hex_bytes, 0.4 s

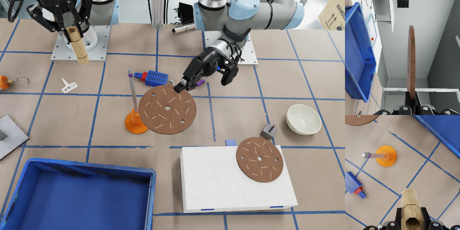R -217 385 440, 0 100 -1, -80 -1 -59, 29. L 49 527 393, -66 3 -75, -2 -100 -2, 6. Camera 813, 5 86 50, 100 -6 0

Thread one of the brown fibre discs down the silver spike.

800800800800800800FED70C8C87C480977A7FAFEB
